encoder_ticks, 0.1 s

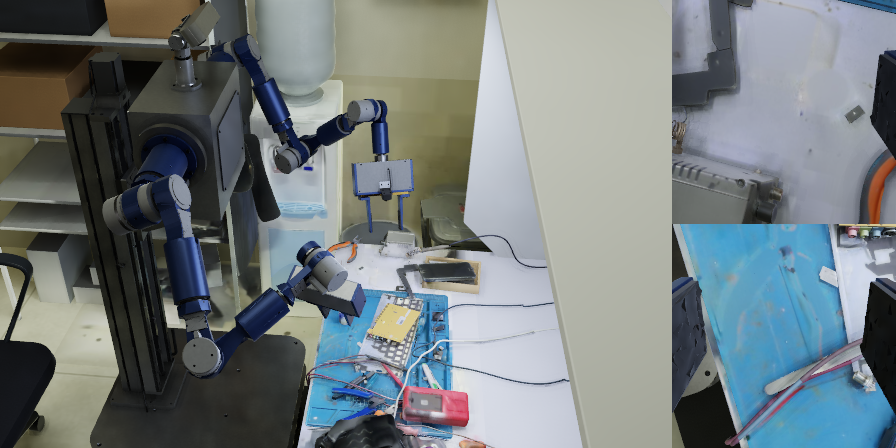R joints -64 45 63 -118 70 89 -27, 364 -231 123, 15 44 -89, 95 -33 0, 52. L joints -114 -100 118 -104 -24 108 33, 454 124 132, 11 -45 -88, -97 -24 0, 73. Camera 491 -1561 1288, -8 82 -56, 100 10 0
1320,2557,2768,704,2842,3056,1745,52,746,914,3395,867,1770,3273,2427,73

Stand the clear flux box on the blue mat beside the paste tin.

1320,2557,2768,704,2842,3056,1745,52,735,922,3380,869,1765,3280,2426,72
